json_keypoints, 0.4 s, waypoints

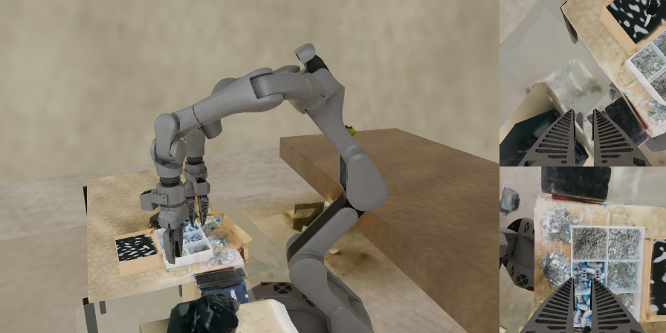R 416 183 98, 0 0 -100, 93 36 0, 29. L 446 494 146, 0 0 -100, -31 -95 0, 32. Base. Camera 215 1646 855, 0 -94 -34, -100 0 0
{"right": {"points": [415.3, 182.8, 217.9, 392.8, 174.3, 97.8, 438.3, 191.9, 98.0]}, "left": {"points": [445.8, 494.0, 266.0, 437.6, 469.3, 146.0, 453.7, 518.3, 145.9]}, "base": [0.0, 0.0, 0.000]}

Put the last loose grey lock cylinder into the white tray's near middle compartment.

{"right": {"points": [374.6, 33.7, 206.7, 349.5, 38.5, 86.8, 399.8, 40.3, 86.9]}, "left": {"points": [445.8, 494.1, 266.1, 437.5, 469.0, 146.1, 453.8, 518.6, 146.0]}}
